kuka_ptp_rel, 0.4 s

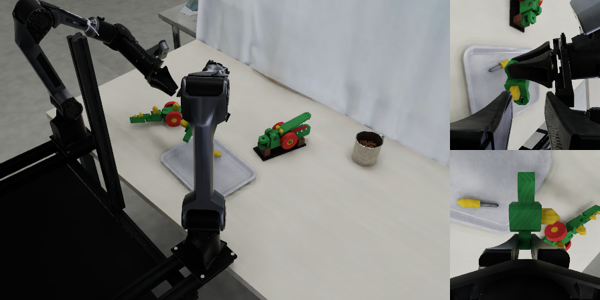R joints 26 106 -71 22 43 3, 274 21 119, 6 41 -91, -42 84 35, 15. L joints -5 79 -37 -72 56 46, 245 104 197, 21 -81 -55, -20 -58 79, 31. Camera -424 -796 967, 52 52 -68, 71 -70 0

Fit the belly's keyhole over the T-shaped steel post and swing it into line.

R: PTP_REL {A1 -2.07, A2 -2.96, A3 2.10, A4 7.21, A5 -4.94, A6 11.05}
R: GRIP(0.0)
L: PTP_REL {A1 -0.96, A2 0.43, A3 0.16, A4 -0.79, A5 -1.09, A6 0.98}
L: GRIP(30.3)
